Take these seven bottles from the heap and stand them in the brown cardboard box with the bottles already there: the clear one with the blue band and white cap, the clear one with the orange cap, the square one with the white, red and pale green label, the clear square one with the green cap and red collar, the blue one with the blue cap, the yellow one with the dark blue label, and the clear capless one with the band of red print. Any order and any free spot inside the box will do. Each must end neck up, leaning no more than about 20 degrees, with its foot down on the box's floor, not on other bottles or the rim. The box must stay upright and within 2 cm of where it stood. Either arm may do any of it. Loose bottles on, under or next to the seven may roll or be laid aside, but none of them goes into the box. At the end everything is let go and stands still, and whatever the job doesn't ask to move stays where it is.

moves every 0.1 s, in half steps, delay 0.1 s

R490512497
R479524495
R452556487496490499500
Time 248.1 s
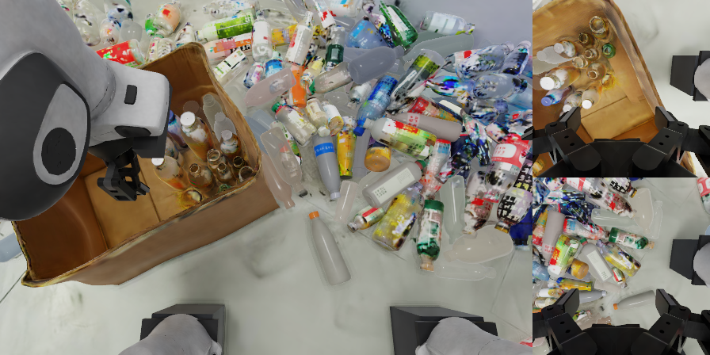C573 R602611286503600499503499400085e602527168 L452612289500600499498499400085e449527172

R427584481493482500500
R403612476487460500500
R394628472483442500500
R397626471480428503500
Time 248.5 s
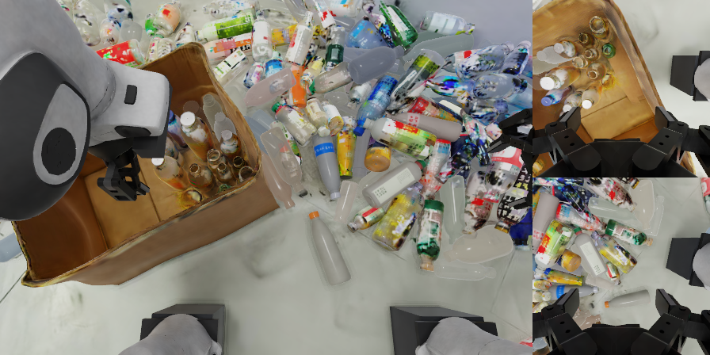C573 R593621284504600496515495401085e603526171 L452612289500600499498499400085e449527172

R402620475479422505500
R409612478477420508500
R411608479476418509500
R413608480476418512500
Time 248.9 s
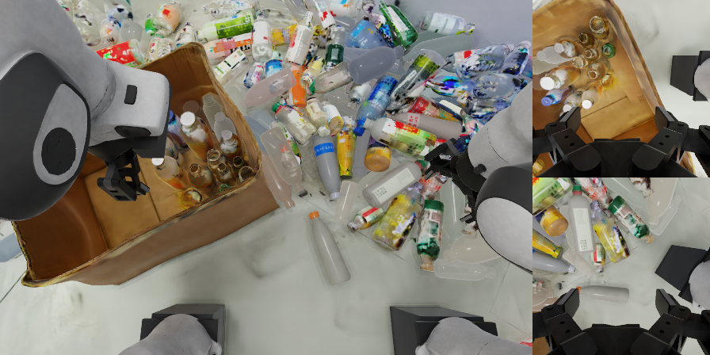C573 R579637279507599488552486415085e605522184 L452612289500600499498499400085e449527172

R411608479475418514500
R410608481477416515500
R406608483478416516500
R405608484481416519500
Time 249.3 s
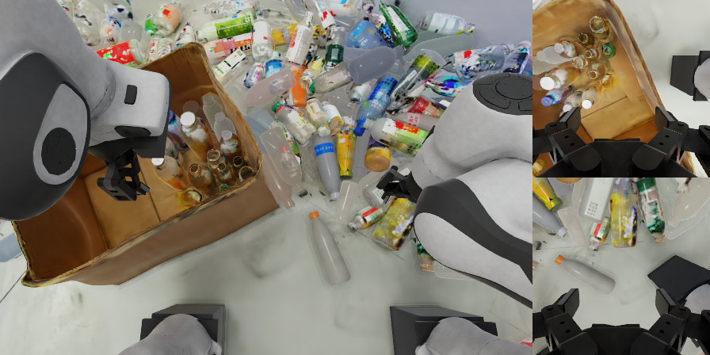C573 R567651275508598480582482446085e602519200 L452612289500600499498499400085e449527172

R402610485483416520500
R405614484486416522500
R405616484486416522500
R406634483489418522500
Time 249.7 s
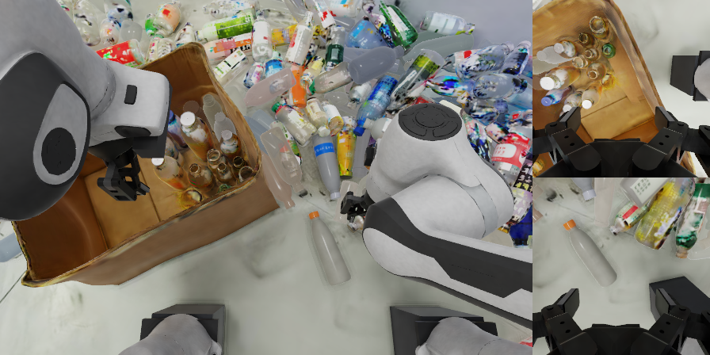C573 R555666272509597477598488487085e593520217 L452612289500600499498499400085e449527172

R409652482490422520500
R429676482491442516500
R450692483492458511500
R477688481492476507500
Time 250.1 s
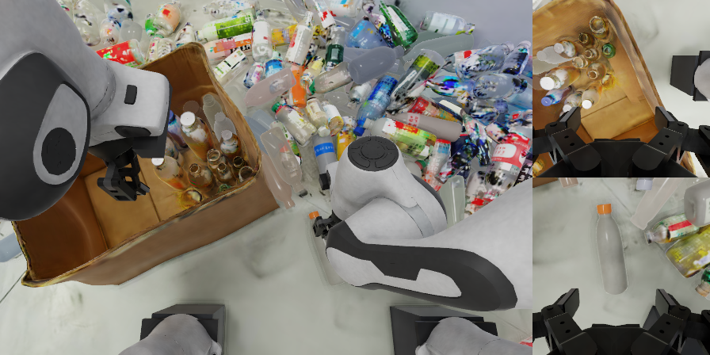C573 R542688268508597477597498525085e580530237 L452612289500600499498499400085e449527172

R493678480495486504500
R499642482496494502500
R500610487
R497568498
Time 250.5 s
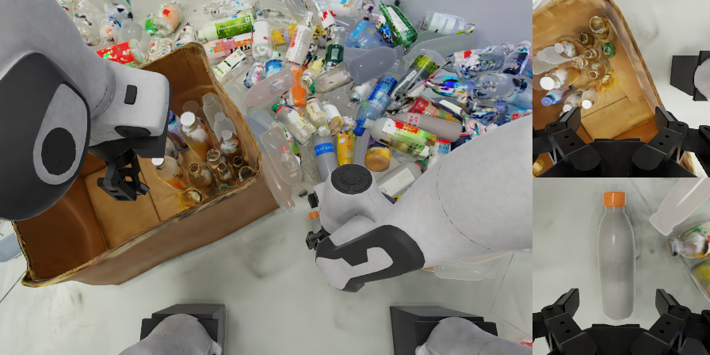C573 R542708265508596475596500529085e570542252 L452612289500600499498499400085e449527172

R496538505
R497518508
R497508508
R498506506
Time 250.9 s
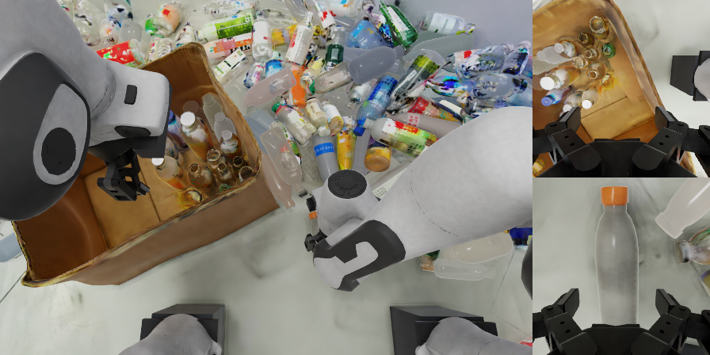C573 R542714264507596474596500529085e567548257 L452612289500600499498499400085e449527172

R500506503
R502506501
R503506500
R503504500
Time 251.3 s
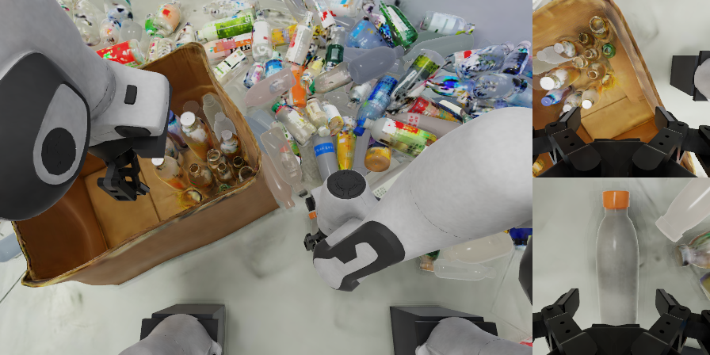C573 R542714265508597475595500531085e567548257 L452612289500600499498499400085e449527172

hold
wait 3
R498516496500498500500
R498532493
R500552490
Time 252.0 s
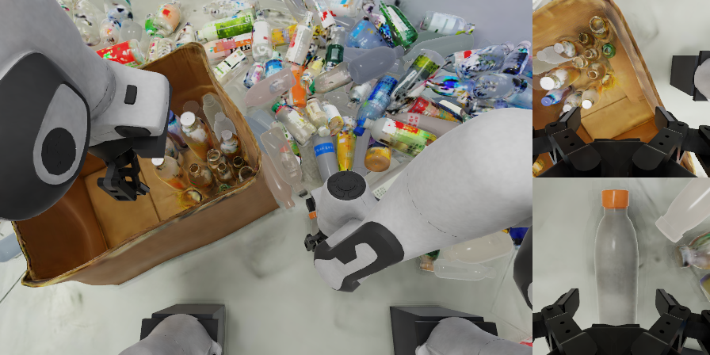C573 R542715265508597475595500531085e566549257 L452612289500600499498499400085e449527172

R501566486
R503568485
R502564487
R500556490
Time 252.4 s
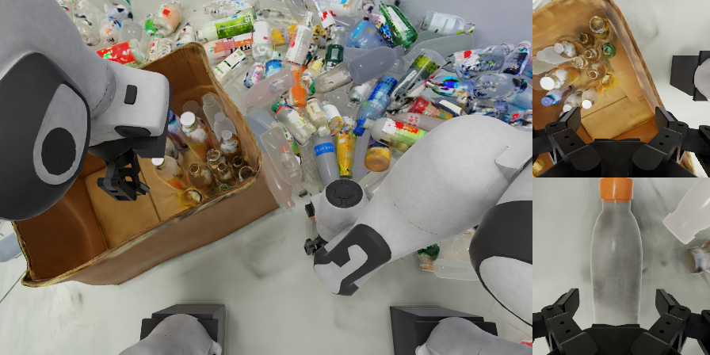C573 R543722262508597475595500532085e563555261 L452612289500600499498499400085e449527172

R499550492
R498534496 L503498510
R496520499 L504496518
R496508502501500498460 L510492537499492494500
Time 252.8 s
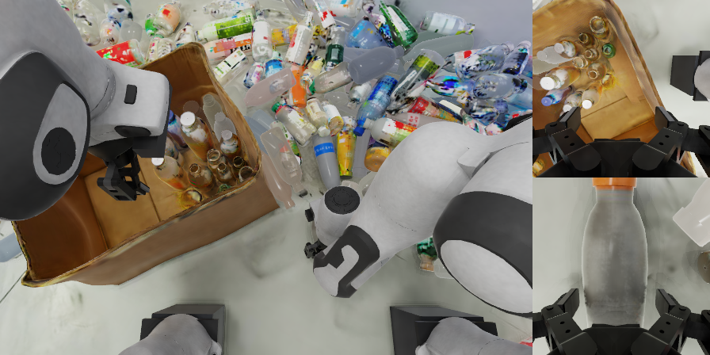C573 R543729261508597475595500532085e561562264 L452612289500600499498499400085e449526172

R495502504501500498460 L515490553499486492500
R496498502501500498460 L521490565496474482500
R497498500500502500460 L522492571493466475500
R498498499500502500460 L520494570491458471500
